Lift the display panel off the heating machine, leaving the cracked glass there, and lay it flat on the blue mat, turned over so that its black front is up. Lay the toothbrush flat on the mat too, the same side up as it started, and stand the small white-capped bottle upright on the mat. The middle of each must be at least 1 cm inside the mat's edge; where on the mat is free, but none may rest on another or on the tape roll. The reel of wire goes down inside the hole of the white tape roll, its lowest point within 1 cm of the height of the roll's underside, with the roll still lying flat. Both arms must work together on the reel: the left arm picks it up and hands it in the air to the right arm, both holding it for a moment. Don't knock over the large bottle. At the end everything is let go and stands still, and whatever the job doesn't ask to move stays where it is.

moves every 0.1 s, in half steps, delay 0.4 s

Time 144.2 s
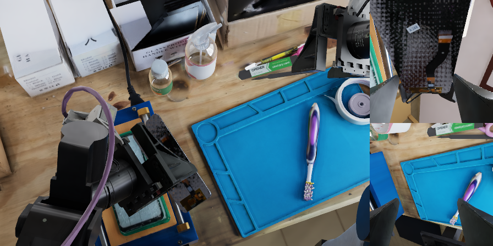C573 R546696337450581529586551505079 L492695292561564548557423530072

R411444465495494544500 L515468511505492461490
R417446465495494539500 L513470510504494464490
R415444460492492540500 L510470507502494463493
R413444455491492542500 L506470510503492461500
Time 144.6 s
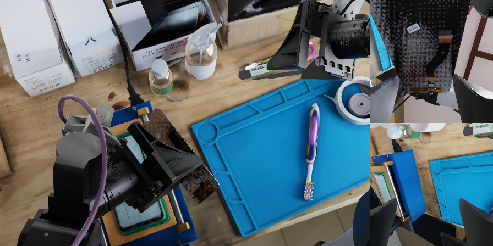C573 R535690334436572527576565504084 L495691295567549556542413526072

R419448455490492540500 L506474507501492465500
R500500500500500500500 L500500500500500500500
R500500500500500500500 L500500500500500500500
L500488504508500502500
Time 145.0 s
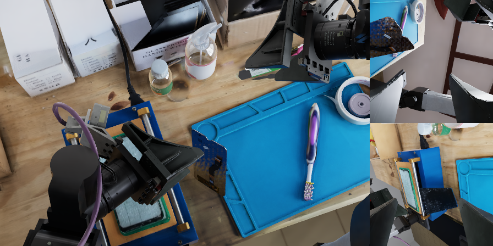C573 R523685332424561523564577504084 L497685297571531563525405519062

R494494499 L502480510510500498500
R496494500 L501492507
R496492500 L501494507
R496494498 L501494507
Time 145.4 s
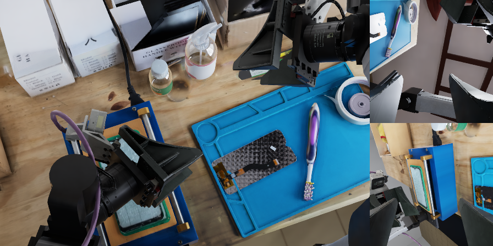C573 R520684331423560521561579502084 L497685297572529564521404520062

R495494496 L501494507
R495494496 L501494507
R495494496 L501496507
R498496495 L502496505
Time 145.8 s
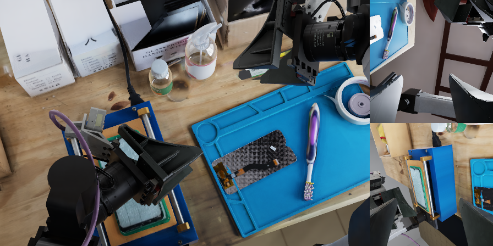C573 R520684331423560521561579502084 L497685297572529564521404520062

R498496495 L500498504
R498498495 L500498504
R500498496 L500498504
R500500496 L500496504
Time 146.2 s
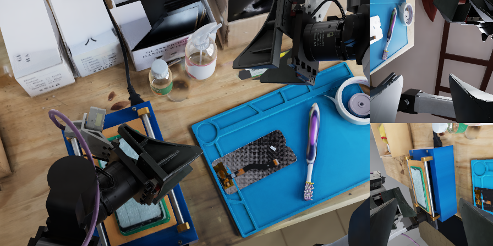C573 R520684331422559521561579503084 L497684297572528564520404519062

R499502497 L501496503
L499496502
hold
hold
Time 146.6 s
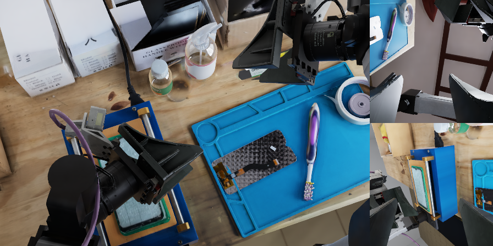C573 R520683331422558522560580504084 L497685298572528564520404519062

hold
hold
hold
R500488513506500507500 L510512502504512511500
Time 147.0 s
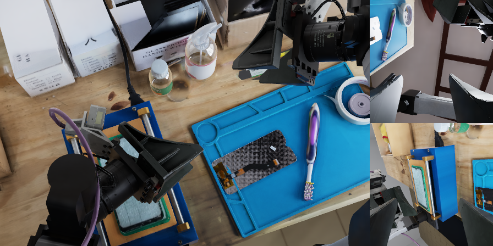C573 R520684331422558521560580503084 L497684298572528564520404519062

R502476529509500513500 L520522505507522523500
R503460546515500525500 L528532502510532531506
R506446562518500533500 L532534497514540535506
R509442570517502534500 L534532494519544535506
R509444566512502535500 L537532491521546536500
R507452552506502529500 L537532491521546536500
R506458543502502528500 L537532493521546536500
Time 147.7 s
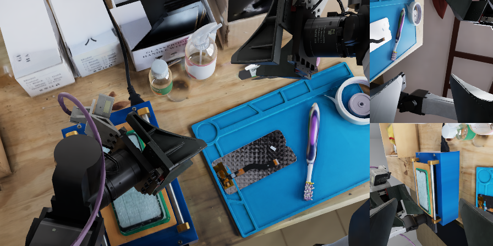C573 R519679335417549525553584513084 L499689301573538557534408518067

R508466535499502522500 L535532496521546536506
R511474529496502518500 L533534496521546536506
R510486525492502512500 L531536499521546534506
R512490521494504508500 L529538500522544537500
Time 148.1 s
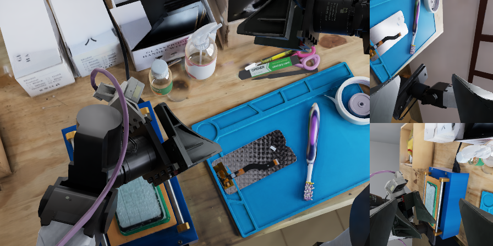C573 R519672344411534530541588523084 L504694301575550543553415506070

R511494519496504505500 L525542503522544537500
R511496519496504505500 L524544505522542539500
R512498517495504502500 L523544507520542538505
R512498517495504502500 L522546506520542538505
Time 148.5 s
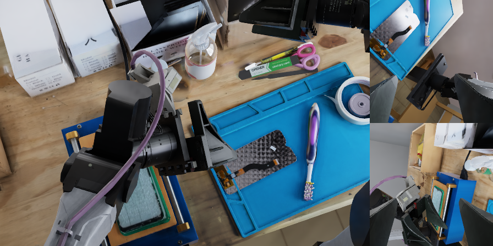C573 R519670345408528529535591523084 L510699300574561529566426489078

R511500514 L521546508520542538506
R505500509 L519546507520542538500
R503498504 L519546507519542540500
L517548506517542539500
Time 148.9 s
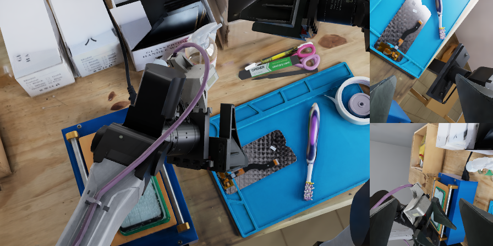C573 R520669346408527530534591522084 L515705301567572518574440470082

L516548508517542539500
L514550507515540538500
L513550506514540540500
L511550505514542540500
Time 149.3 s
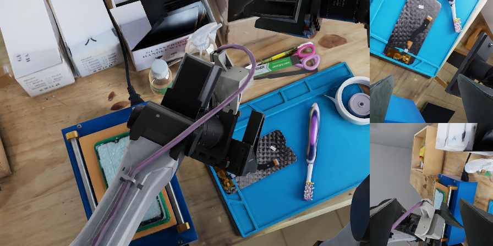C573 R520669347409527530534592521084 L519711301555583510576456452085

L510550507514542540500
L508550506514542540500
L503538504512530530500
L499536502511528527500
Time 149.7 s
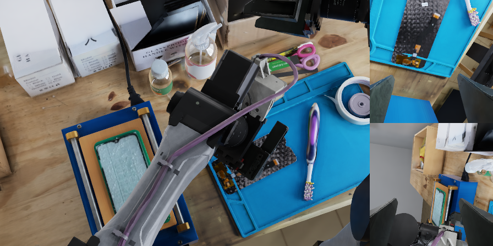C573 R521669347409527530534592521084 L523718301540591505571472435085

L497532501510526527500
L499534502507526528500
L499530497503520521500
L498528495504518520500
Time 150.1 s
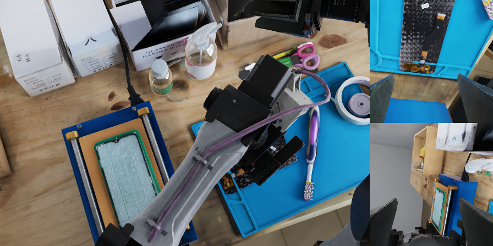C573 R521669347409527530534592520084 L525724302527596505562486423085

L495524496504518520500
L497526496503518521500
L499530493503520521500
L499532493501520521500
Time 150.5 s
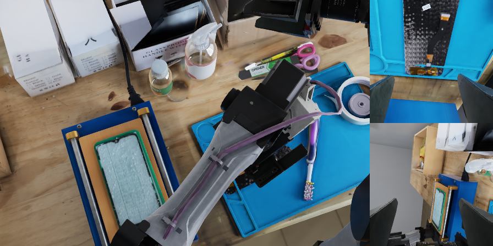C573 R521669347409527530534592520084 L525728303519598506556494417085

L497522492501514516500
L496516494501510512500
L494512493500506509500
L497510492499506506500
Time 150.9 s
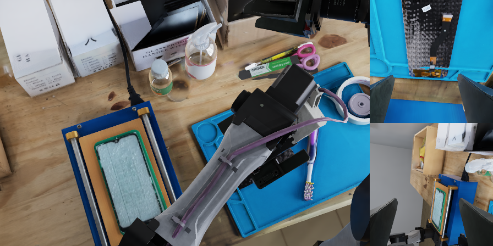C573 R521669347409527530534592521084 L525730302512599507549500413085

L497510492497506505500
L498510490497504505500
L498510490497504505500
L500510491
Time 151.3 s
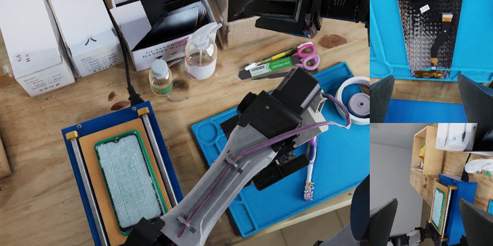C573 R521669347409527530534592521084 L525731303510599508548502412085

L497510492
L497508496
L496504500
hold
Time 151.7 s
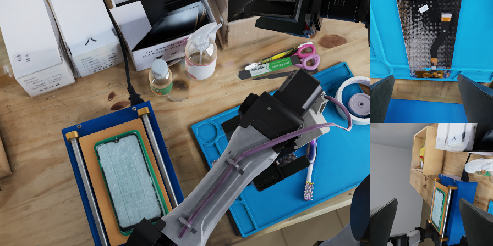C573 R521669347409527530534592521084 L525731302509599507546503411085

hold
L496520498496498503500
L497536496494498504500
L495546496493498506500
L495544497493498506500
L498534499495498502500
L499524502497498501500
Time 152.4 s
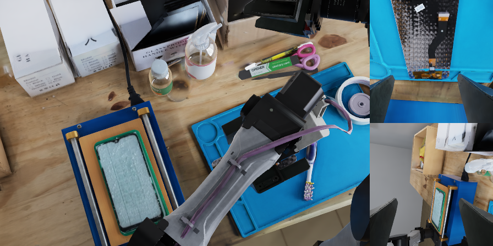C573 R521669347409527530534592521084 L525734301507600506545502411085

L503518504
L503518504497498501500
L500522500
L502520501
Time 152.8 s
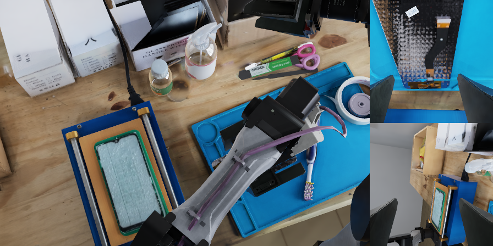C573 R521669347409527530534592521084 L524740300503600502545500411085

L502520501
L500520500
L500520500
L500520500
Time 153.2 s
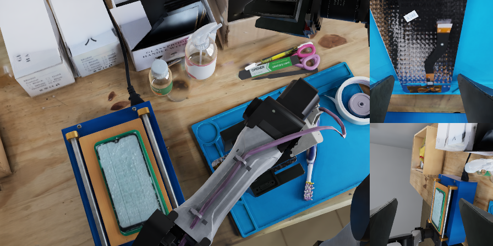C573 R521669347409527530534592521084 L524741300503600501545500411085

L500520500
L500520500
L500520500
L500520500
L500520500
L500520500497496501477
L500520500497496501477
L502520501497496501486
L501520503497498501491
L501518503497498501491
L499518502499498502491
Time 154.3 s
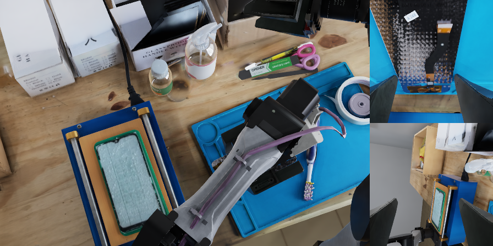C573 R521669347409527530534592521084 L524741300503600501545500411072

L499518502
L500518500
L500518500
L500518500
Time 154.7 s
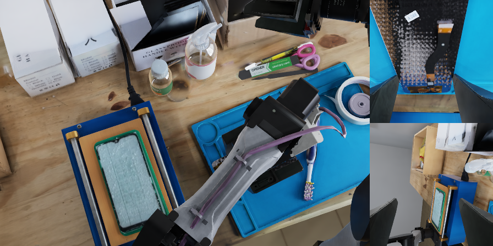C573 R521669347409527530534592521084 L524741300502600501545500411072

L500518500
L500518500
L500518500
L500518500
L500518500
L500518500
L500518500
L500518500
L500518500
L500500500501498498490
L502482501504498495490
L500462500507492490490
L499444502508486484490
L499430502509474476490
L498416504511466468490
L497402501510462460490
L497390496511462457490
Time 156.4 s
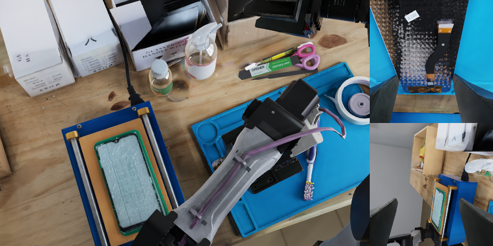C573 R521669347409527530534592521084 L524741300504600503546501411072

L498380495511462454490
L498378495511462452490
L499382493510464451490
L495388491507464452490
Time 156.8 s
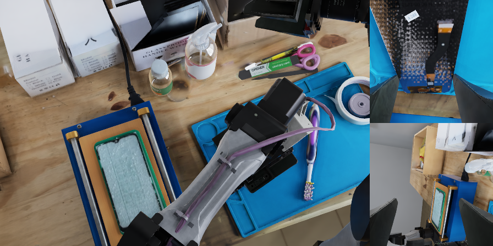C573 R521669347409527530534592521084 L522738302515598509560498420072

L494390489506466450490
L493390488506468450490
L492388485504470449490
L493388486504472449490
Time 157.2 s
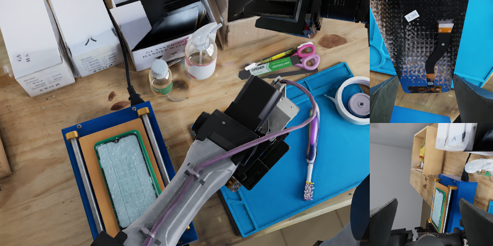C573 R521669347409527530534592521084 L521728302531593518573489432072

L494390484505474447490
L492392483505474447490
L490392480503476446490
L490392480503478446490
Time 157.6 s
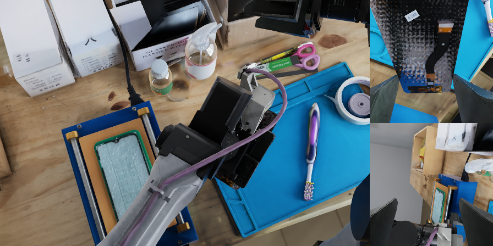C573 R521669347409527530534592521084 L518720303546585528580475445072

L488394479501482445490
L489396477502484444490
L487396476502486444490
L489398473501488445490
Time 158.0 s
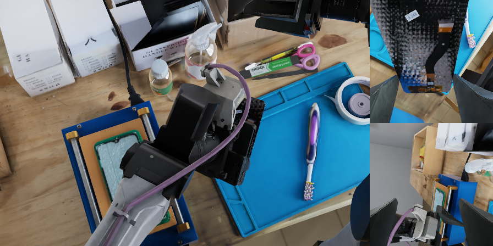C573 R521669347409527530534592521084 L516711303559572538579458456072

R484500510503500504500 L487398472500492443490
R471500519504502506500 L488398470500494443490
R458500496499504511500 L484402468500498445490
R443504462486504516500 L485402466500502445490
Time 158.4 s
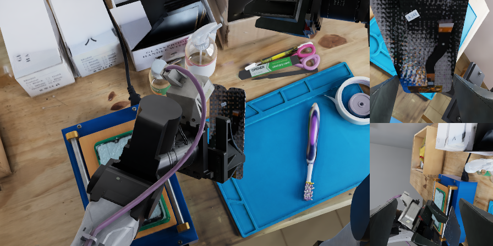C573 R521669347409527530534592521084 L513702304570554546571440463072

R453490427485506517500 L487406467501506447490
R468476408490508517500 L488412465499508451490
R482478412491508515500 L490422464497510459490
R488486413491508515500 L488424464498512462490
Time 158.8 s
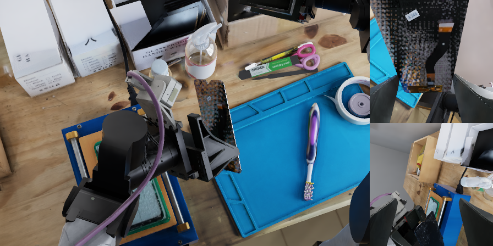C573 R517669351408520534531589532084 L509693304579533552555424465072

R491496412490506517500 L488422465502514463490
R493500412490506517500 L488428468501514465490
R493500411491506518500 L488436470498518466490
R493502412491506518500 L489446473496520467490
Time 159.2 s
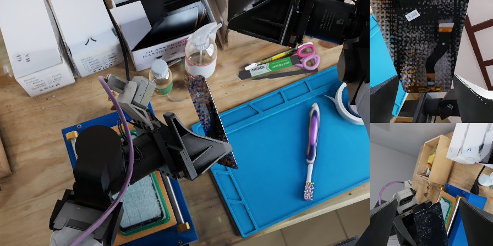C573 R514663338408511537525589537084 L507685303584515552537414465072

R494506418490506517500 L487460476491520472490
R495508445487506514500 L490470475490518480490
R491514458487506514500 L491470478492518485490
R488520465490508513500 L492468479495516487490
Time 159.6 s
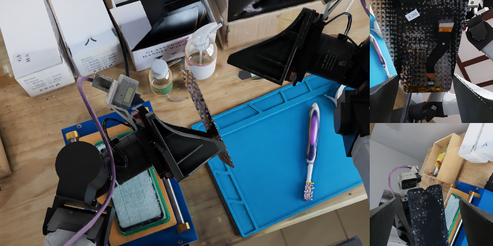C573 R513661323408502538519588543084 L505675302588495548519412457072

R488520468490508513500 L492466483499516488490
R487516472492508512500 L493464486500514491490
R488514479493508510500 L493464488502512492490
R490516484492508507500 L494458490505510494490
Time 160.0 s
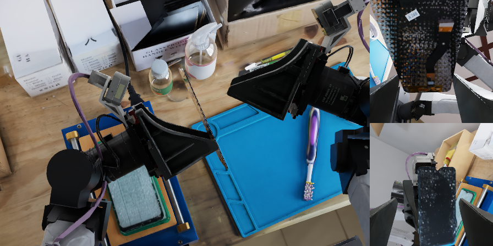C573 R512662314408496538515589543084 L504674301590488542507409459072

R491514487494508508500 L493456492507510494490
R491514487497508507500 L493454492507508494490
R492514485494508508500 L493454492510508494490
R493514488495508506500 L494456495509506495490
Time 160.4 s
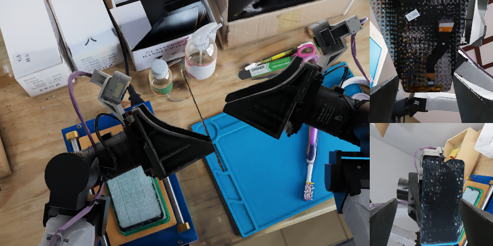C573 R510662310408493539512589544084 L504674300591485538501408462072

R496512494495506506500 L495460496508506497490
R497512501495506506500 L494462495507504499490
R496514503493506506500 L494462495510502498490
R498518504489506504500 L494462495512502499490
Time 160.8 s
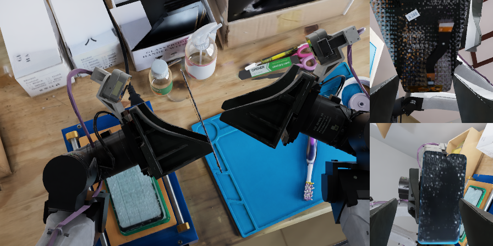C573 R509663307409492540511589544084 L503672300592482535497408462072

R496518503489506504500 L495462496512502499490
R499512502494504504500 L495468496509502500490
L496474494507502499490
L497478492506500501490
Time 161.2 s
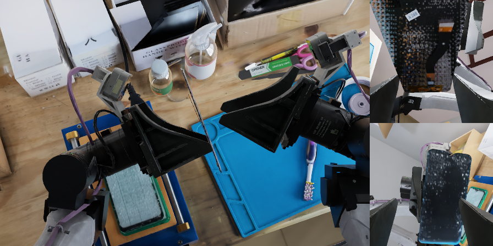C573 R509663307409491540511589545084 L503672300592482534496407462072

L499482493
L501484494
L501496498
hold
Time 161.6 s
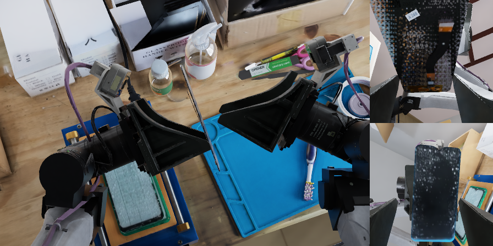C573 R509664307410490542510590542084 L503670300593482533496408461072

hold
hold
hold
hold
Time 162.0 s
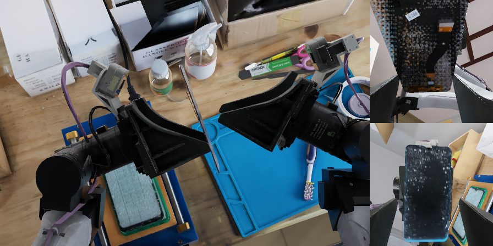C573 R509664307410490543510590542084 L503667299593481532496409459072

hold
R487504494498494499500
R476506489496490500500
R474508490494490499500
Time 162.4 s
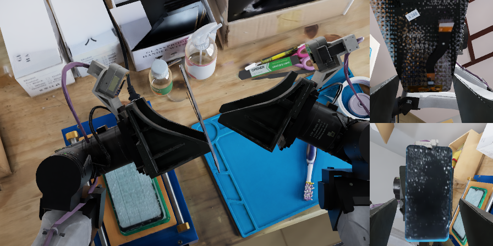C573 R509664307410490543510590542084 L503668299593481533496409458072

R480510495493492501500
R484510501493496501500
R486510502493496501500
R486510502493496501500
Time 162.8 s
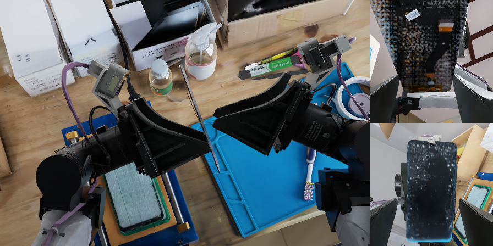C573 R506665305408491538508591542084 L503668299593481533496409458072

R486510502493496501500
R485510499491496500500
R489510499492496498500
R492510498494496499500 L504500497
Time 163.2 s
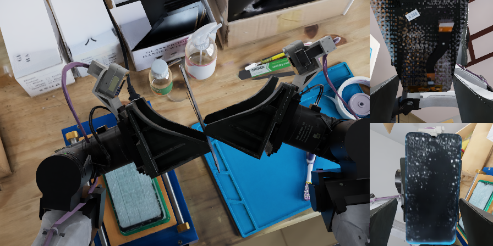C573 R503665304407491535506591541084 L502668299593481533496409458072

R493508497494494499500 L505500498
R493510497494494499500 L505498498
R493510497495494497500 L504498497
R493510497495494497500 L504498497
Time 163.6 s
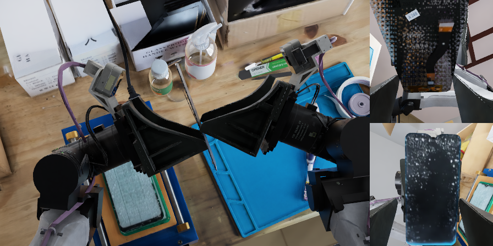C573 R502666304407491535506592540084 L502668300592481534497409459072

R493508497496494498500 L504500497
R494506495496494498500 L504500497
R494506493496494498478 L504500497
R494504493496494498478 L504500497
R494504493498494499487 L504502497
R494502490498494499492 L504502497
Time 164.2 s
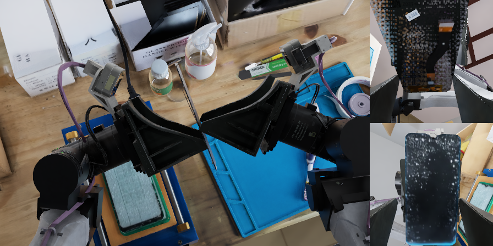C573 R502666305407490536506592540084 L502668300592481534497409459072

R494504490496494498500 L506498496
R495504491496494498500 L504498497
R494504493498494499500 L504498497
R495504491498492499500 L504498497
